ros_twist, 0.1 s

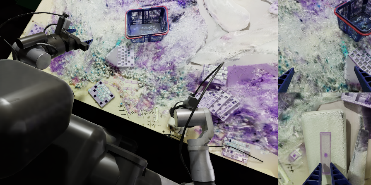R 265 -390 55, 17 -1 -98, -7 -100 0, 16. L 438 212 220, 81 -14 -57, -16 -99 2, 103. Camera 125 -218 925, 20 9 -98, 38 -93 0

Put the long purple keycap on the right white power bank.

right_twist: {linear: {x: -0.004, y: -0.003, z: -0.015}, angular: {x: 0.00, y: 0.00, z: 0.00}}
right_gripper: {position: 0.002}
left_twist: {linear: {x: 0.000, y: 0.000, z: 0.000}, angular: {x: 0.00, y: 0.00, z: 0.00}}
left_gripper: {position: 0.103}
